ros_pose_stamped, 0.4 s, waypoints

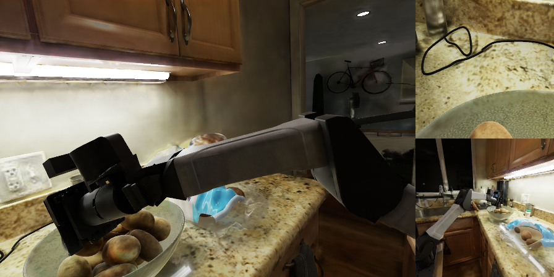R 653 235 111, 93 5 -37, 7 -100 2, 49. Camera 240 405 343, 52 -84 -17, -86 -51 -9
pose: {position: {x: 0.6526, y: 0.2349, z: 0.1109}, orientation: {x: -0.828, y: -0.033, z: -0.560, w: 0.009}}
gripper: {position: 0.0490}

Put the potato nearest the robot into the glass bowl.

pose: {position: {x: 0.6591, y: 0.2317, z: 0.1009}, orientation: {x: -0.823, y: -0.019, z: -0.568, w: 0.006}}
gripper: {position: 0.0080}
